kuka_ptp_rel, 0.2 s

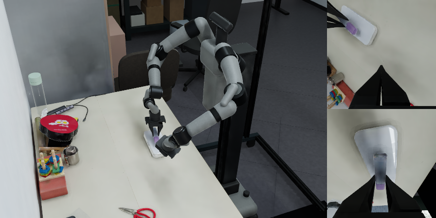R joints -58 10 -79 -89 -134 -65 11, 369 71 71, 4 16 -99, -98 21 -1, 25. L joints -48 66 -56 -79 -31 -60 -38, 397 287 117, -1 -41 -91, -49 80 -36, 0. Camera 865 1483 1254, -29 -77 -56, -93 36 0

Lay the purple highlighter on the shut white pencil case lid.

R: PTP_REL {A1 0.05, A2 -0.05, A3 0.00, A4 0.27, A5 0.05, A6 -0.08, A7 -0.05}
R: GRIP(20.2)
